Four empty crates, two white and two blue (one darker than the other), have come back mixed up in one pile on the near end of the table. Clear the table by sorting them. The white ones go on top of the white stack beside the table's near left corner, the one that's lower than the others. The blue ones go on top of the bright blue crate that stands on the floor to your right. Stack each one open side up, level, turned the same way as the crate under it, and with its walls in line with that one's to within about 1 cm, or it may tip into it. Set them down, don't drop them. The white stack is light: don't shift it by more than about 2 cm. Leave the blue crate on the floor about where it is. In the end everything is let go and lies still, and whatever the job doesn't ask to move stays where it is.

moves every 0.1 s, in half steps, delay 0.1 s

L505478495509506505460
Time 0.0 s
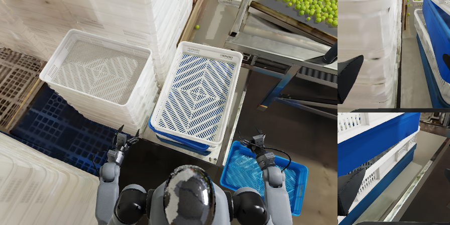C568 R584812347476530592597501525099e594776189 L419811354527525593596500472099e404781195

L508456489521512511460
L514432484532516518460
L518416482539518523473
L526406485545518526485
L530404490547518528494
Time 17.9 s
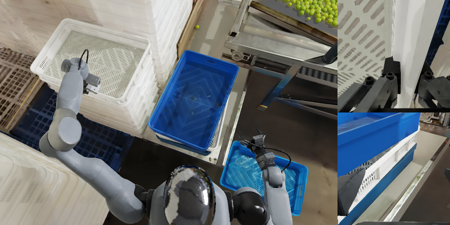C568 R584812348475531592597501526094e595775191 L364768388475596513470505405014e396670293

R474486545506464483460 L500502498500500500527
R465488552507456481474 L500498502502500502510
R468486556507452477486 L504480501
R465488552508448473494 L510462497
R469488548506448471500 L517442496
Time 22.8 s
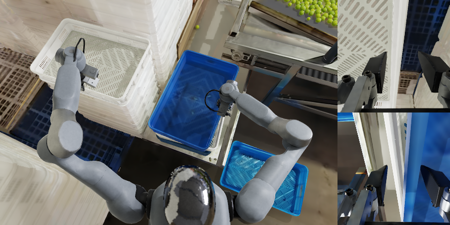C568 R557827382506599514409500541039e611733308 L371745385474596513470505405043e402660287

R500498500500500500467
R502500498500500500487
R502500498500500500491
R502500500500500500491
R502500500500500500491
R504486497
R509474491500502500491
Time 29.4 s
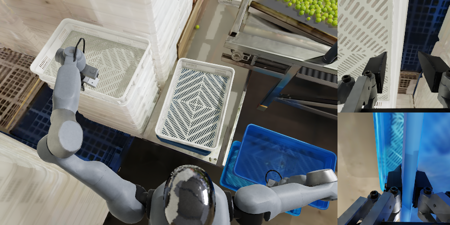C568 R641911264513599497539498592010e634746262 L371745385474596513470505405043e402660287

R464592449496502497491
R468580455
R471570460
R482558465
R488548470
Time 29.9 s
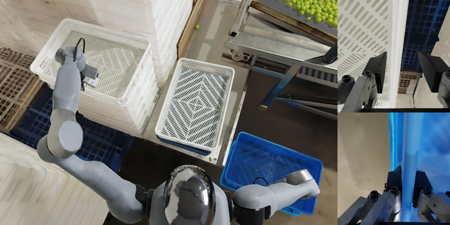C568 R629932257513599496540499592010e624767264 L371745385474596513470505405043e402660287

R501536476
R509528479
R517514480
R517502480e502504486
R515498480
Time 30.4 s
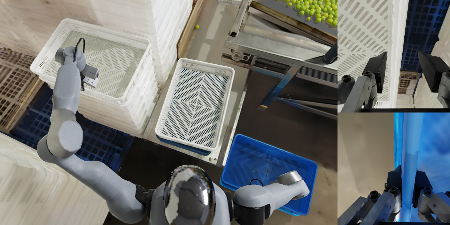C568 R626940256513599496540498592010e618775264 L371745385474596513470505405043e402660287

R515496480
R517496476
R517496476
R513498481
R508498489
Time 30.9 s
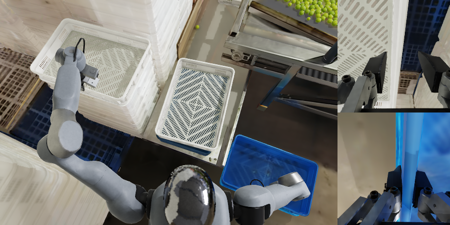C568 R626940254513599495540499592010e619775263 L371745385474596513470505405043e402660287

R504498497
hold
hold
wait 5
R502512500
R502522500
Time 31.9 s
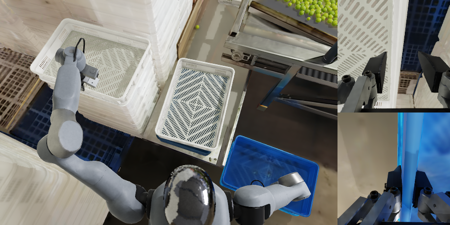C568 R627940254514599495540499592010e619775262 L371745385474596513470505405043e402660287

R502532500
R502538500
R504536503
R506530503
R505522505
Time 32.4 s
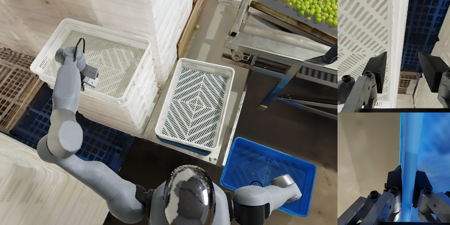C568 R627947253513599494539500592010e612782261 L371745385474596513470505405043e402660287

R504518503
R502516502
R502516502
R500516502
R501516504
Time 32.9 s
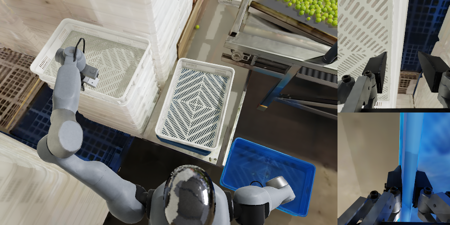C568 R628952253514599495539500592010e607787259 L371745385474596513470505405043e402660287

R501510504
R498504502
hold
hold
R498502500498500500535 L525490497497506504500
R498502500498500500535 L551480495495514507500
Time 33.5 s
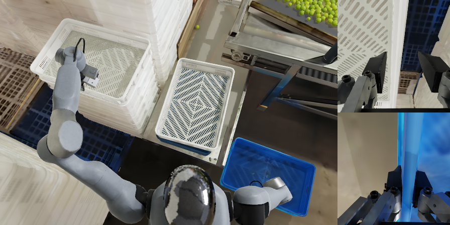C568 R629953253514599495540499592013e605789259 L371745385474596513470505405043e403659286

R494502499500500500528 L590470492494526511500
R488502498500500502510 L610468488494532513500
R488484498 L629476489492536515500
R490466501 L635484488492538515500
R490444501 L639498488494540515500
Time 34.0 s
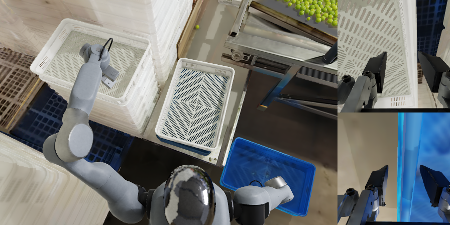C568 R628951254515599495540499592043e608786260 L396738384466593516448496415043e414652283

R484432500 L638506490496540514500
R476428499 L636524494496540514500
R474430501 L632536497496542512500e520502515
R476440501 L625558502497544510500e496516532
R482450502e534452488 L618578508495546505500
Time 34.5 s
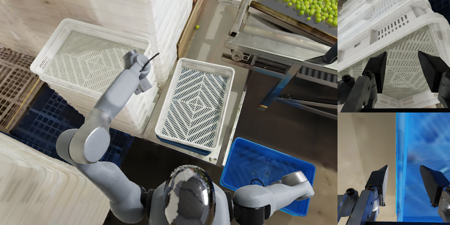C568 R627934254515599495540499592043e622771263 L430741384463589528422486439043e425648285

R488474500e520474488 L593604514494546501500
R492492499 L572616522492544499500e471552569
R495500493 L547632522490540497500e451572580
R497500496 L541636526489538492500
R499500496 L533636525487534494500
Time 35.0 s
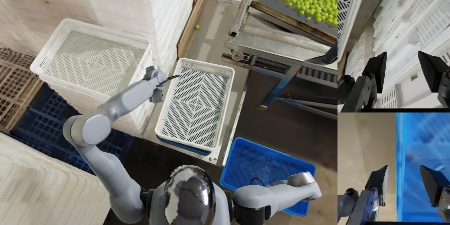C568 R625930255514599495540499592043e626765262 L450768391476590536404484475043e420660299

L531632528487532494500e476588574
L528632532489532492500e472598571
L528634530489530490500
L527632528489528492500
L526630530489528494500
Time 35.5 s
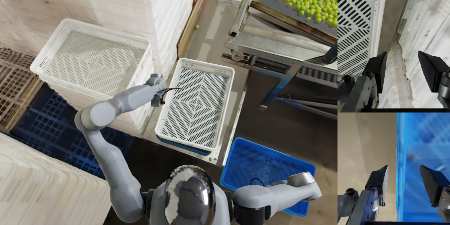C568 R625930255514599495540499592043e626765262 L458802399491594532401489507043e417681316

L525624527491526495500
L521616527493522495500e513596542
L512588520496514497500e508574529
L508566513498508498500
L505530509
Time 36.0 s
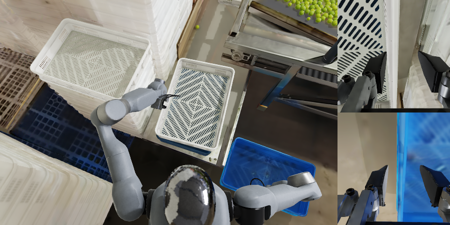C568 R625930255514599495540499592043e626765262 L463830404501597526404493527043e420701327

L501510506
L499498504
hold
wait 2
L502526500499500496500
L502554500497500494500
